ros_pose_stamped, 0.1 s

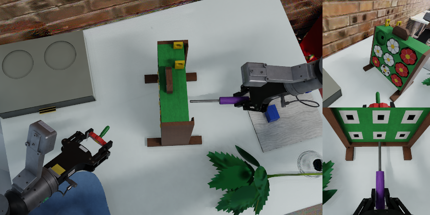R 393 -251 64, 16 60 -79, 97 -25 1, 17. L 375 95 128, 46 -73 -51, -78 -61 16, 47. Camera 157 14 980, 28 -8 -96, -28 -96 0
right_pose: {position: {x: 0.3929, y: -0.2505, z: 0.0644}, orientation: {x: -0.746, y: -0.579, z: -0.261, w: 0.198}}
right_gripper: {position: 0.0169}
left_pose: {position: {x: 0.3748, y: 0.0952, z: 0.1279}, orientation: {x: 0.797, y: -0.345, z: 0.410, w: 0.279}}
left_gripper: {position: 0.0472}

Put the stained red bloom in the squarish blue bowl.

right_pose: {position: {x: 0.3929, y: -0.2505, z: 0.0645}, orientation: {x: -0.746, y: -0.579, z: -0.261, w: 0.198}}
right_gripper: {position: 0.0000}
left_pose: {position: {x: 0.3461, y: 0.1184, z: 0.1205}, orientation: {x: 0.819, y: -0.312, z: 0.384, w: 0.292}}
left_gripper: {position: 0.0336}
